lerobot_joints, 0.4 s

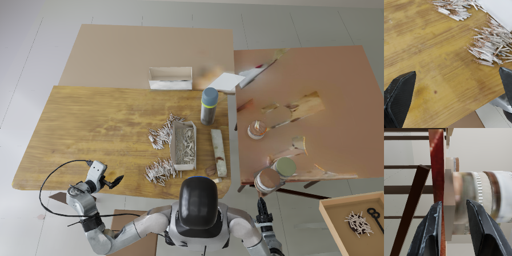R joints 52 -40 -3 0 -63 -21 -60, 114 -276 11, 99 14 1, -1 -1 100, 23. L joints 58 71 89 -3 -48 43 -82, 162 347 173, 68 -42 -60, -48 -87 6, 82. Camera -107 21 1093, 46 2 -89, 5 -100 0
{"right_j1.pos": 51.8, "right_j2.pos": -39.8, "right_j3.pos": -2.8, "right_j4.pos": 0.4, "right_j5.pos": -62.6, "right_j6.pos": -21.4, "right_j7.pos": -60.3, "right_grip.pos": 29, "left_j1.pos": 57.8, "left_j2.pos": 70.5, "left_j3.pos": 89.4, "left_j4.pos": -3.4, "left_j5.pos": -48.0, "left_j6.pos": 43.1, "left_j7.pos": -81.8, "left_grip.pos": 100}

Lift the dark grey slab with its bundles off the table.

{"right_j1.pos": 47.5, "right_j2.pos": -46.6, "right_j3.pos": -3.4, "right_j4.pos": 13.8, "right_j5.pos": -60.5, "right_j6.pos": -29.0, "right_j7.pos": -66.8, "right_grip.pos": 41, "left_j1.pos": 57.8, "left_j2.pos": 70.5, "left_j3.pos": 89.4, "left_j4.pos": -3.4, "left_j5.pos": -48.0, "left_j6.pos": 43.1, "left_j7.pos": -81.8, "left_grip.pos": 100}
